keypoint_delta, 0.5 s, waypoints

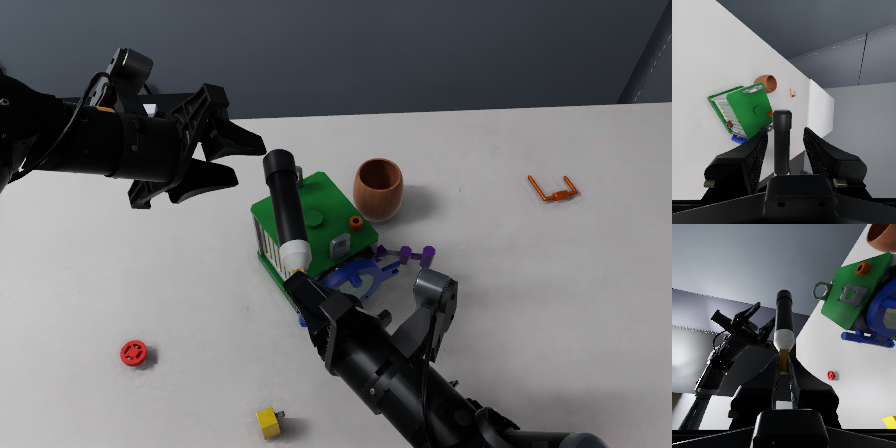R -31 485 274, -66 4 75, 15 99 8, 12. L -101 439 399, 71 58 39, 61 -79 8, 47. Camera 719, 0 81 59, 100 0 0

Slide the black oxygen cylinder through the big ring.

R501499492498503495493479494 L500500500503497501497504500
